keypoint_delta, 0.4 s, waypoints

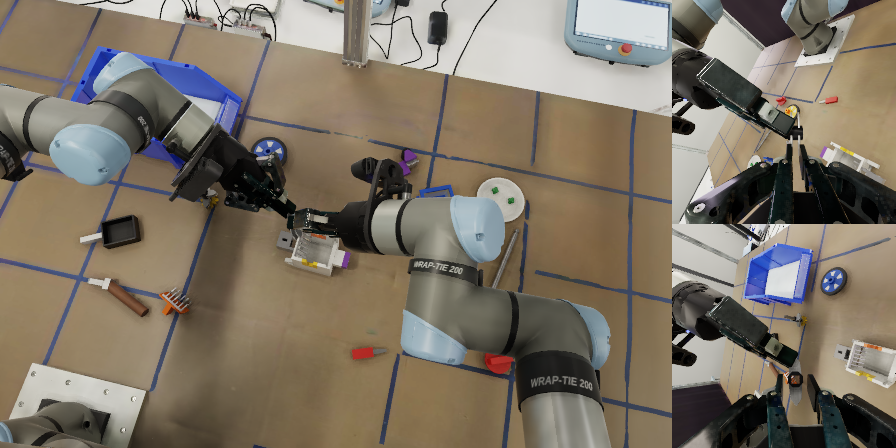R -56 677 218, -73 64 23, 67 74 5, 32. L -82 685 248, 71 55 -43, -69 66 -30, 11. Camera 972, 0 95 31, 100 0 0

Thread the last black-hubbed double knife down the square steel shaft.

R496504501496498500502504500 L500500500507493503493507497
